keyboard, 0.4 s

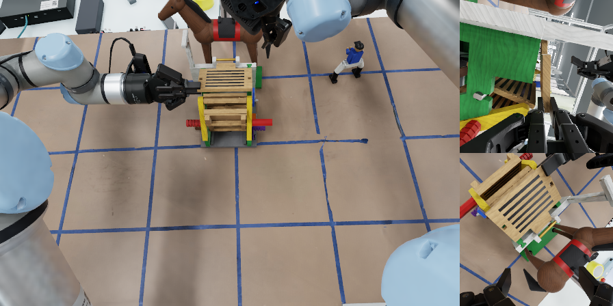R 20 507 526, -22 94 26, -71 -34 62, 87. L -113 589 435, 100 0 -2, 1 -98 21, 10. Camera 791, -5 91 40, 100 5 0

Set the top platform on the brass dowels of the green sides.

L> f2 w2 i1 x10
